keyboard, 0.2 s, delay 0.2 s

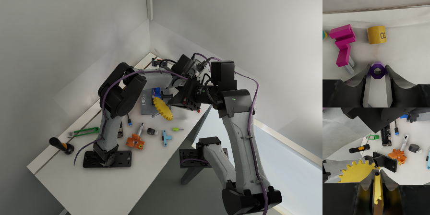R 45 581 331, -72 55 42, 60 80 -1, 8. L 121 802 542, 43 76 49, 74 2 -68, 23. Camera 837, 1 88 47, 100 -1 0

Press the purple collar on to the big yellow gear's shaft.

R> x8 L> f1 x13
